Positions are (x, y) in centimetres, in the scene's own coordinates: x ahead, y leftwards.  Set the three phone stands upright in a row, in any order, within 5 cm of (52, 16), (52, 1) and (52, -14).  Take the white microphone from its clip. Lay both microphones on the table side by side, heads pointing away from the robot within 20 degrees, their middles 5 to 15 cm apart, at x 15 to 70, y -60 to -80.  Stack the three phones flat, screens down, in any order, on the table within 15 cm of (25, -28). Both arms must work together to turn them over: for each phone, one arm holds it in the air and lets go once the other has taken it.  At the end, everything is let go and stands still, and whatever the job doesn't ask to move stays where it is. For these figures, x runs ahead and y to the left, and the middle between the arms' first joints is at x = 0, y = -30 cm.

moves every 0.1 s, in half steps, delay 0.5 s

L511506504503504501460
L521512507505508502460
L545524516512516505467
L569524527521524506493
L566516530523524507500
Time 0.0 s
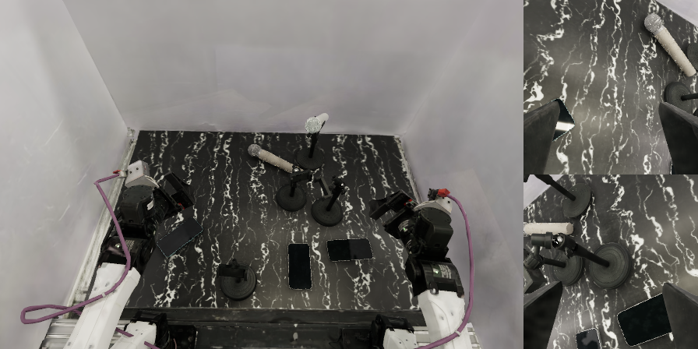C553 R589676355509541591581550469091 L444673364504540592587453516091

L564508536529524508500
L567500541533526508500
L572498538536528509500
L579504539536530509500
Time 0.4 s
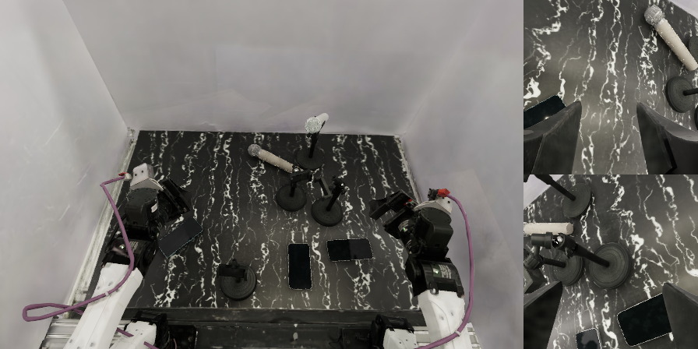C553 R589676355509541591581550469091 L448677364508540591588454513049

L581500538537530508500
L578494538538530506500
L583492538540532505500
L585492537540534505500
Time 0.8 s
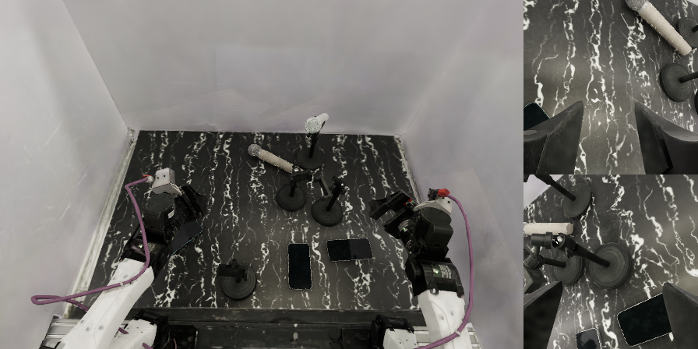C553 R589676355509541591581550469091 L458685367518536592590456499047

L584488535540534505500
L586492531540534505500
L588490530542536504500
L586490527542534504500
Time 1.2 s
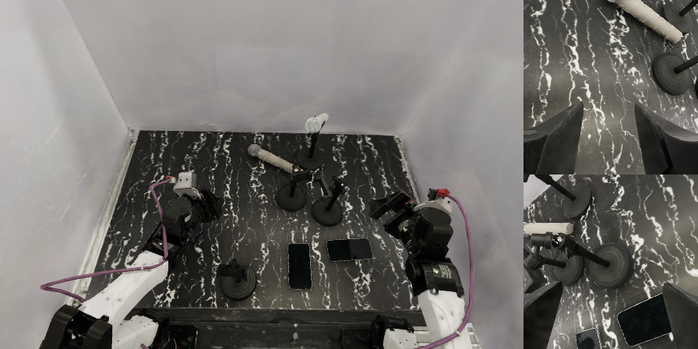C553 R589676355509541591581550469091 L468692371529530591590461484047

L588490526542536504500
L590482530544536503500
L589472532543534501500
L594468537545536500500
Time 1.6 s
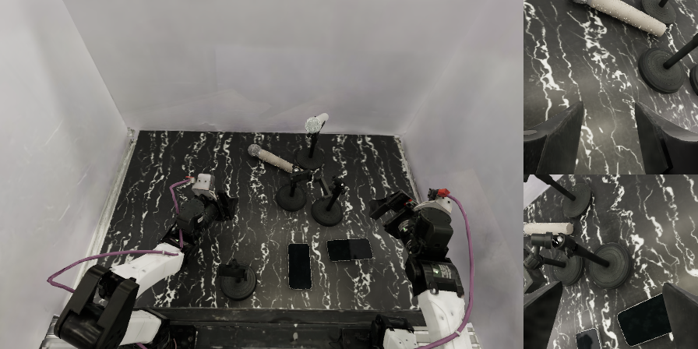C553 R589676355509541591581550469091 L480698376542522588588466467047

L598466537547536500500
L592470533545536500500
L590478530543534501500
L583478524538532501500
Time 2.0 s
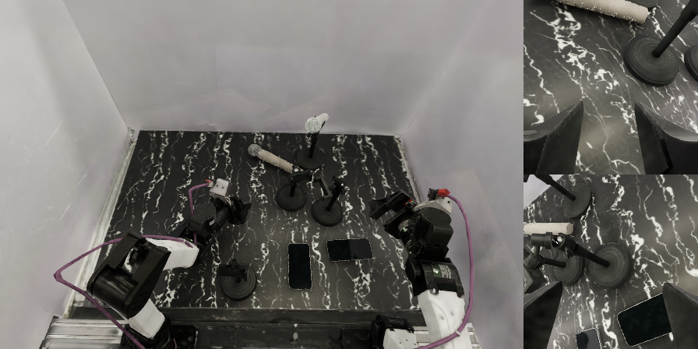C553 R589676355509541591581550469091 L490708378554518582583473452047

L576474523538530500500
L566474517533526499500
L553472512529520499500
L545472509526518498500
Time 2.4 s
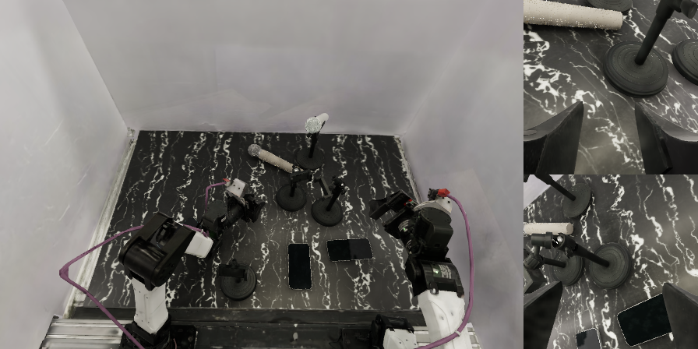C553 R589676355509541591581550469091 L502712383566510575575480437047

L542472509524516499500
L538476510521514498500
L536478509520514499500
L536478509520512499500
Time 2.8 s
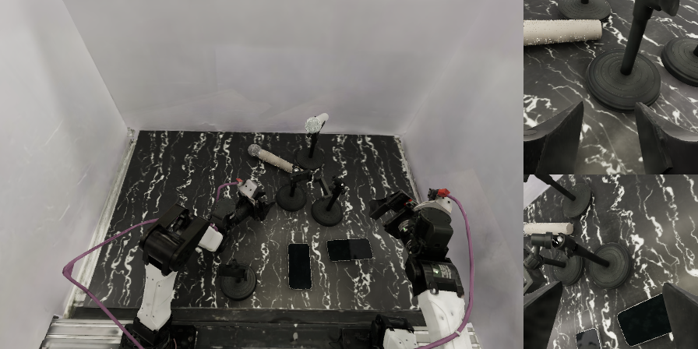C553 R589676355509541591581550469091 L511715386574505567567488427047

L534478510520512499500
L533478508519512498500
L528478507517510498500
L522476505514508497500
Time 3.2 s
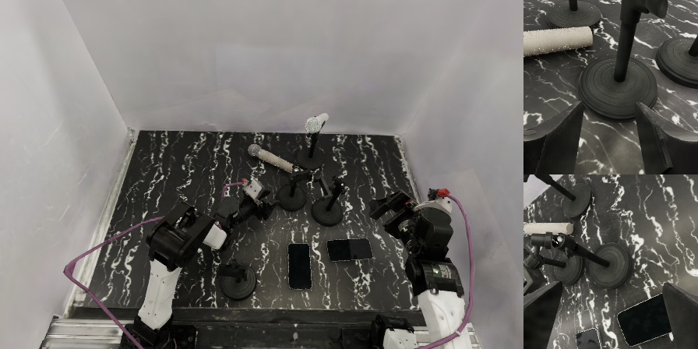C553 R589676355509541591581550469091 L515715387577502563563492423047

L520472504514506497500
L520470504514506497500
L518470505514506497500
L518470505514506497500
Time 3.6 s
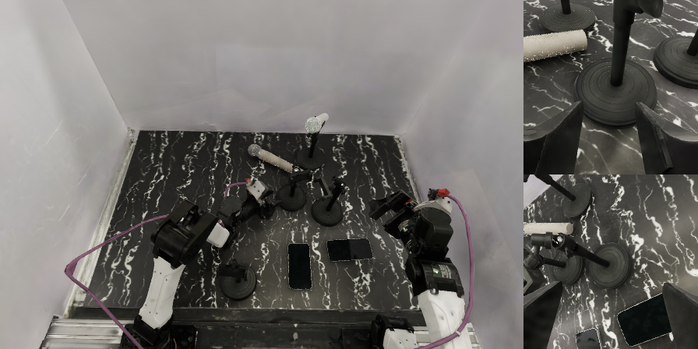C553 R589676355509541591581550469091 L517716388579501561561494421047

L515474504512504497500
L509486500508504498500
L504496500
hold
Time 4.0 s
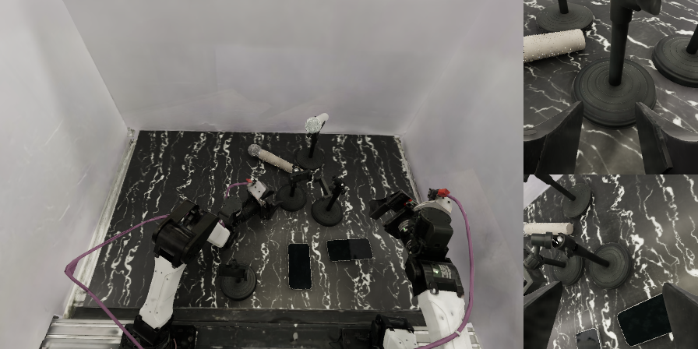C553 R589676355509541591581550469091 L518716388580501560560495420047

hold
hold
hold
hold
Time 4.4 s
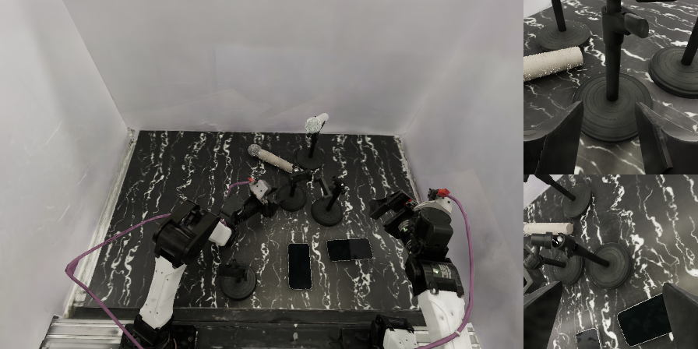C553 R589676355509541591581550469091 L520713388582497558558499418047

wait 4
L508506507
L518508514
L534514524
L543522528
L545526525
L541528520495498503500
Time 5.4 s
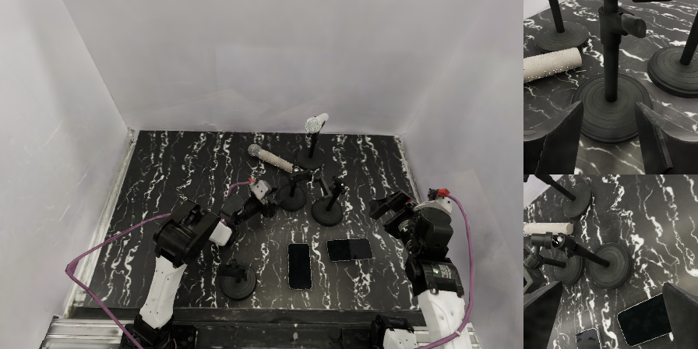C553 R589676355509541591581550469091 L520713388582496557557500418047

L524524513493496503500
L518520514495496503500
L515516513495496503500
L516514514495496503500
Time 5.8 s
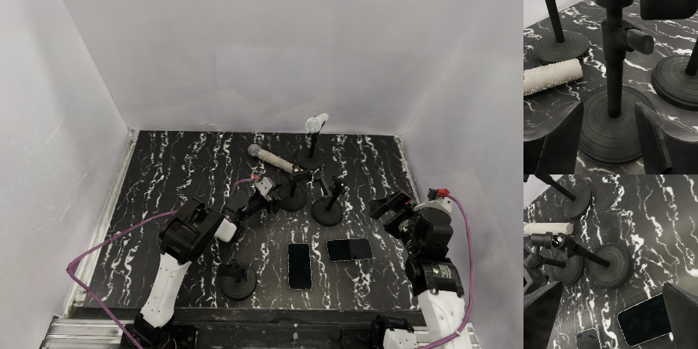C553 R589676355509541591581550469091 L525713393583494556556501417047

L517518512495496503500
L518518509495496503500
L518518509495496503500
L515518508495496503500
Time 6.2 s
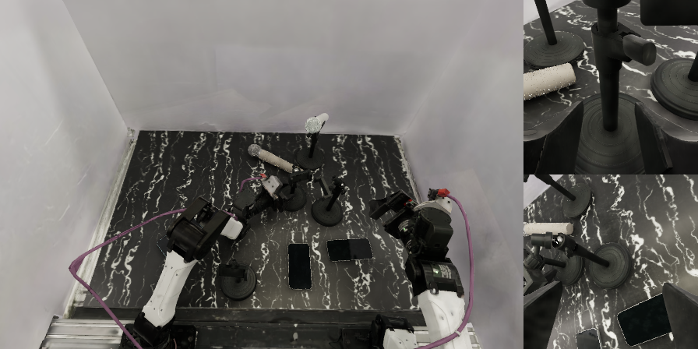C553 R589676355509541591581550469091 L530715395583494555555500417047

L510514506495496503500
L504514505495496503500
L501514502495496503500
L501512502495496503500
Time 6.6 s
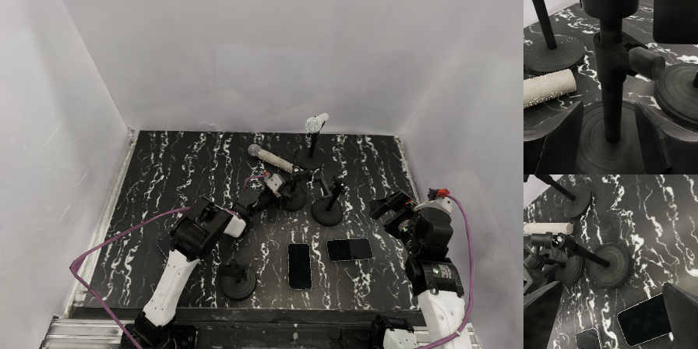C553 R589676355509541591581550469091 L532715397583494555556501417047

L501512502495496503500
L501510502495496503500
L502508499
L502506499
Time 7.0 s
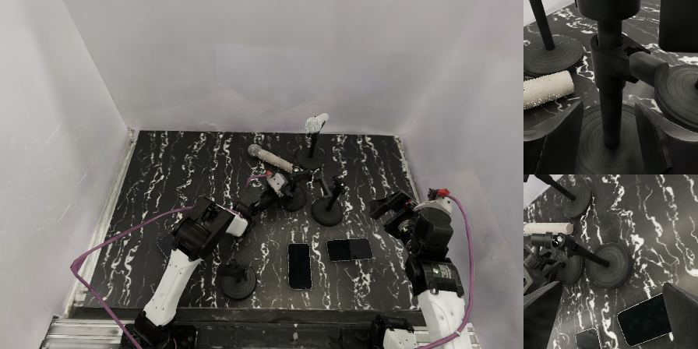C553 R589676355509541591581550469091 L534716398583494556556500417047

hold
hold
hold
hold
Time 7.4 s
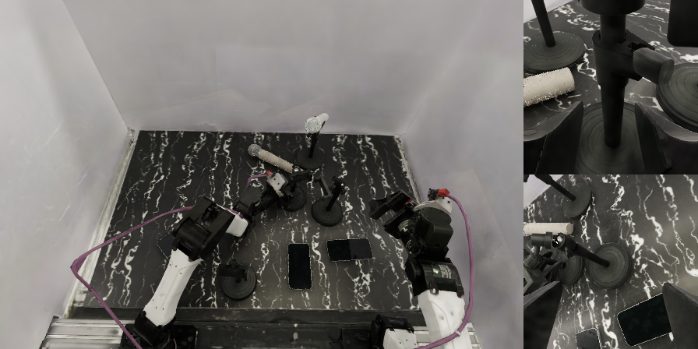C553 R589676355509541591581550469091 L534717398582496557557500418047

L500498500502500499460
L500498500502500499460
L500498500502500499466
L498498501502500499485
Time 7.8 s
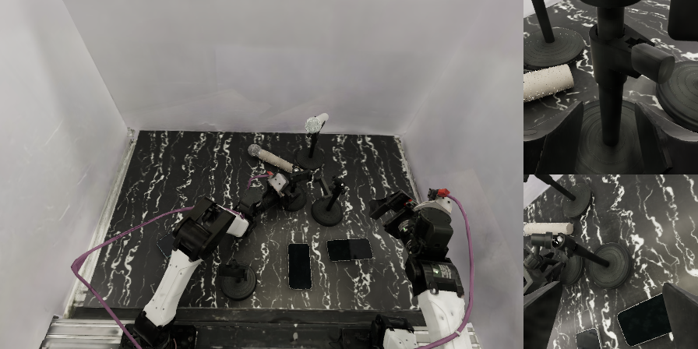C553 R589676355509541591581550469091 L534718398582497557557499418047

L500498500500500500485
L500498500500500500485
L498482501
L497466504
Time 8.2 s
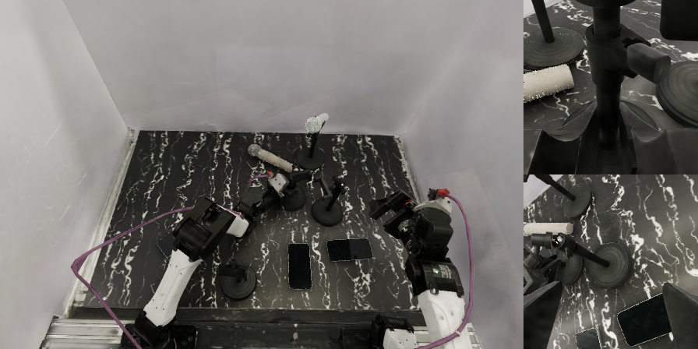C553 R589676355509541591581550469091 L534718398582497557557499418016

L488426508
L482386513500498500490
L459374516502490499490
L435364518506484495490
L438370519515484490490
L434370523520482486490
L427378524524478486490
